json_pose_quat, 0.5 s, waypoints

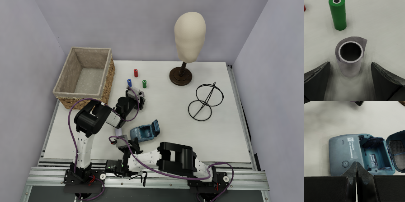R 184 60 58, 98 -3 -20, 6 -89 45, 0. L 465 56 22, 86 -47 -20, -47 -88 0, 64. Camera -134 -28 991, 51 1 -86, 2 -100 0
{"right": {"position": [0.184, 0.060, 0.058], "rotation": [0.159, 0.757, 0.169, 0.611], "gripper": 0.000}, "left": {"position": [0.465, 0.056, 0.022], "rotation": [0.156, 0.750, -0.188, 0.614], "gripper": 0.064}}

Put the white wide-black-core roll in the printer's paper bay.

{"right": {"position": [0.179, 0.056, 0.028], "rotation": [0.157, 0.785, 0.182, 0.571]}, "left": {"position": [0.468, 0.054, 0.024], "rotation": [0.156, 0.747, -0.188, 0.618], "gripper": 0.065}}
